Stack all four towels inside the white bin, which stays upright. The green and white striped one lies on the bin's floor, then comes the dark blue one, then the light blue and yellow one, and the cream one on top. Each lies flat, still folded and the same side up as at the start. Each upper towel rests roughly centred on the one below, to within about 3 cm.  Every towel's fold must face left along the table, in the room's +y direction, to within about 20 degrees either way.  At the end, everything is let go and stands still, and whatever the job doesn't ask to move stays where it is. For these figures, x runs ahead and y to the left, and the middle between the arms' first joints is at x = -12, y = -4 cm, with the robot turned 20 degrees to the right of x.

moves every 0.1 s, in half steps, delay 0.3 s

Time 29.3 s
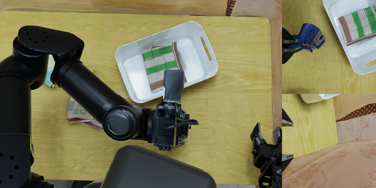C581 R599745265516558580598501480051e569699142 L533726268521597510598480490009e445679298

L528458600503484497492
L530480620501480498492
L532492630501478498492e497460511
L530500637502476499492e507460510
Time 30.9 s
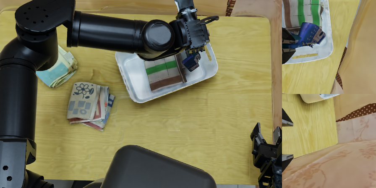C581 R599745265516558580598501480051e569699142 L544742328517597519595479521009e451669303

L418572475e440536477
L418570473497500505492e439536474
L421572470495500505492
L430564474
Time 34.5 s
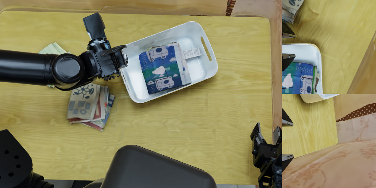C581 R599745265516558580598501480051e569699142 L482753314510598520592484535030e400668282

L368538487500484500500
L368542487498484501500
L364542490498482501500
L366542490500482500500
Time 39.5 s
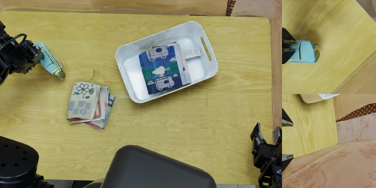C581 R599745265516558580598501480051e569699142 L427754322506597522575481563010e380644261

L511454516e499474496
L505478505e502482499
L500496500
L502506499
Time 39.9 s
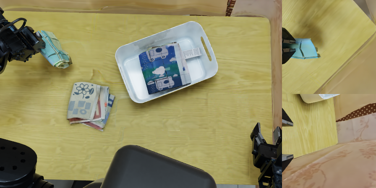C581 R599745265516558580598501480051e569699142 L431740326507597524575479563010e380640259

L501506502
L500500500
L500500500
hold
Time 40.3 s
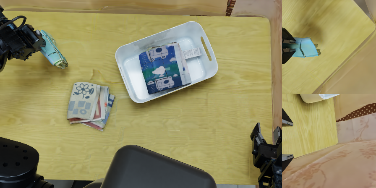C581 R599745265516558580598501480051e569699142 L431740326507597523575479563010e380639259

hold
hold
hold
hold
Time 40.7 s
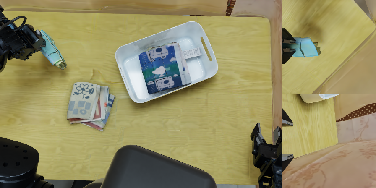C581 R599745265516558580598501480051e569699142 L431740326507597524575479563010e380639259

hold
hold
hold
hold
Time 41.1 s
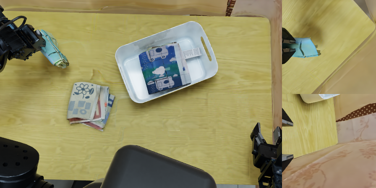C581 R599745265516558580598501480051e569699142 L431740326507597524575479563010e380639259

hold
hold
hold
hold
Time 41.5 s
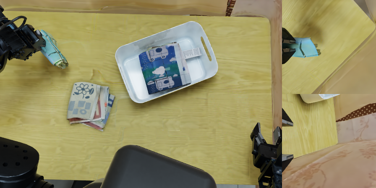C581 R599745265516558580598501480051e569699142 L431740326507597524575479563010e380639259

hold
hold
hold
hold
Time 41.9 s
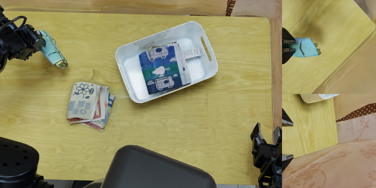C581 R599745265516558580598501480051e569699142 L431740326507597524575479563010e380639260

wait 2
L508494500
L516490500500502500492
L536476502499506498492
L549464505502508499492
L572450507502510499492
L588442504501512498492
L606430508503514495492
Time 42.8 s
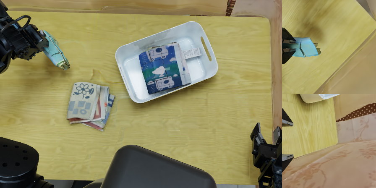C581 R599745265516558580598501480051e569699142 L437737325507597522577481561010e380641261

L612426508503514497492
L621434508503516497492
L624442507503516497492
L626456506503516495492
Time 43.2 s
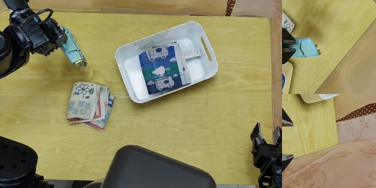C581 R599745265516558580598501480051e569699142 L455725325508597521582481554010e384647267

L630466505503518495492
L630482505501516498492e590582570
L634492504499516498492e602572567
L635498502499518496492
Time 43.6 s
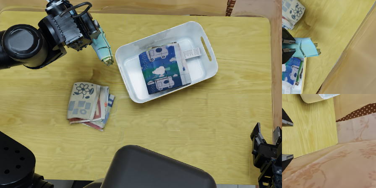C581 R599745265516558580598501480051e569699142 L479717325511597521588480544010e395661279

L634500504501518498492
L632500505502518499492
L634502502500518500492
L630502503500516500492e614490543
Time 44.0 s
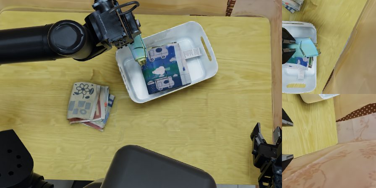C581 R599745265516558580598501480051e569699142 L506717326515597520592479534010e415672292

L628504504500516500492e612478537
L610518507502516501492
L595532505502514501492
L565556503501508502492
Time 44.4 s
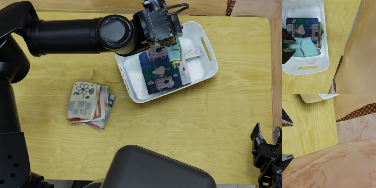C581 R599745265516558580598501480051e569699142 L532718326517597517595479523010e437675299

L544566500500506500492e542498501
L506584498e508504498
L479592498
L455592496
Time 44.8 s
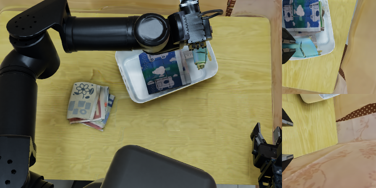C581 R599745265516558580598501480051e569699142 L547728326519597516596478515010e450675300

L441594490499500504492
L430584486497500505492
L424576482497500505492
L421570485500500506492
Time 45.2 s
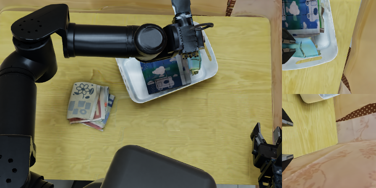C581 R599745265516558580598501480051e569699142 L541745325518597517597479515010e447679299

L420568483498500507492
L424558482497500505492
L427550485497500505492
L440540486499502504492
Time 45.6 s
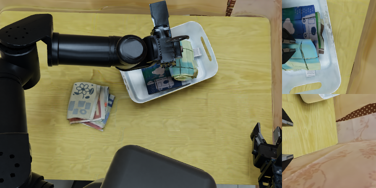C581 R599745265516558580598501480051e569699142 L526759322515597516597482515010e437682295

L449532489499500504492e467512480
L466522491e479512483
L478516494
L489506499
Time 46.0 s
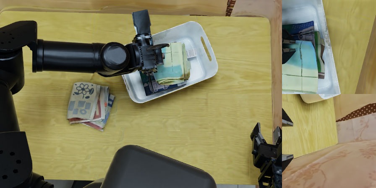C581 R599745265516558580598501480051e569699142 L515767320513598516598485514010e430683293

L494502500
hold
hold
hold
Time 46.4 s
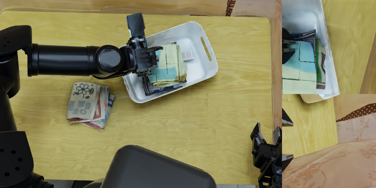C581 R599745265516558580598501480051e569699142 L512769319512598515598486515010e427685291

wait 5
L500494500
L501486502
L505470503
L511456503
L522438506
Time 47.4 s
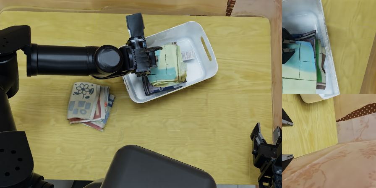C581 R599745265516558580598501480051e569699142 L512768319512598515598486515010e427684291

L527428509501500498492
L539422512502500493492
L545422512502500493492
L548422509502500493492
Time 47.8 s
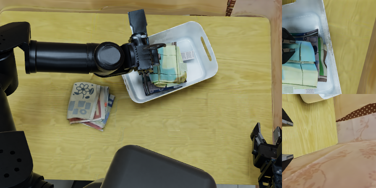C581 R599745265516558580598501480051e569699142 L514758319512598515598486514010e427682293

L550420509502500493492
L546420510503500495492
L544418508503500495492
L533416507
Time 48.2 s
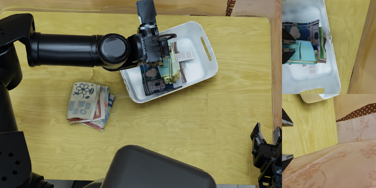C581 R599745265516558580598501480051e569699142 L522743320515598515597483515010e430678296

L524414506
L502418501
L486424496e475448515
L454440490e446444507
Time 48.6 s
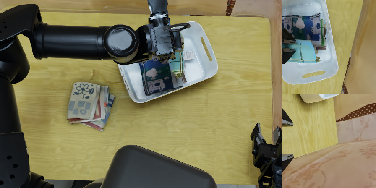C581 R599745265516558580598501480051e569699142 L528728321516597516597481515010e432674299

L432450488
L412472477
L402484469
L397494466e395464452
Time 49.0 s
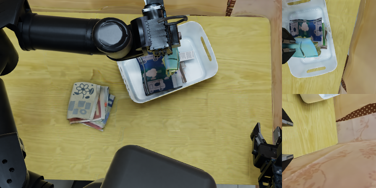C581 R599745265516558580598501480051e569699142 L521716319517597516597480514010e425666299

L397498465e397458444
L411498471
L427498477
L454500484
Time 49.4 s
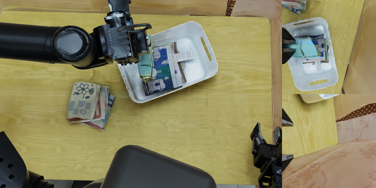C581 R599745265516558580598501480051e569699142 L501714312518597516597480514010e407660291

L468500490
L486498496
L495498497
hold
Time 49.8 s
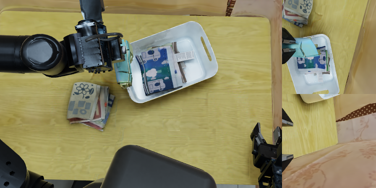C581 R599745265516558580598501480051e569699142 L490714309517597517597480514010e397656284

hold
hold
hold
hold
